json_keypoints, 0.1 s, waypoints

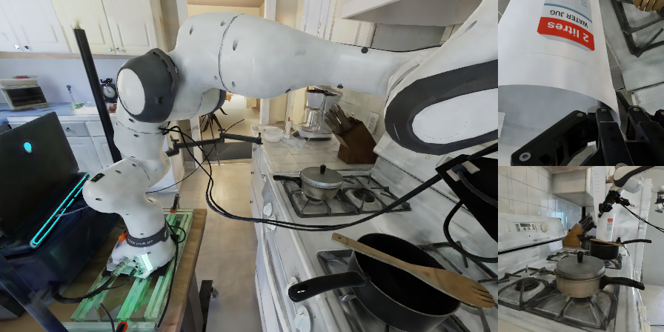R 740 -374 281, 54 -20 -81, 36 93 1, 7. Camera 322 -503 496, 2 88 -48, 100 -2 1
{"arm": {"points": [674.9, -350.0, 378.4, 735.4, -386.8, 280.6, 745.1, -361.7, 280.9]}}

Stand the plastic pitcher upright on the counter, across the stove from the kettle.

{"arm": {"points": [672.7, -352.3, 385.9, 731.6, -389.1, 287.6, 739.4, -370.6, 287.4]}}
